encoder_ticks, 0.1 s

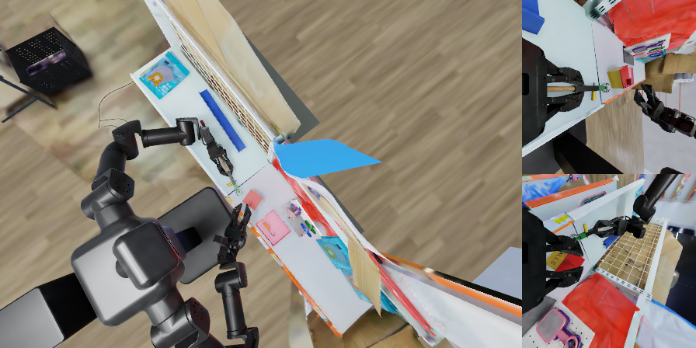R joints -7 -62 63 -135 -12 10 -28, 336 -31 115, 74 62 -26, 67 -63 40, 27. L joints -16 53 -38 -83 23 -14 -67, 352 157 13, -8 -86 -50, -100 9 0, 16. Camera 418 -52 1194, 6 10 -99, 84 -55 0
1972,1337,2769,514,1911,2167,1733,27,1865,2652,1614,1100,2305,1889,1284,16

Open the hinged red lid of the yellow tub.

2019,1358,2766,510,1864,2150,1656,28,1865,2652,1614,1100,2305,1889,1284,0
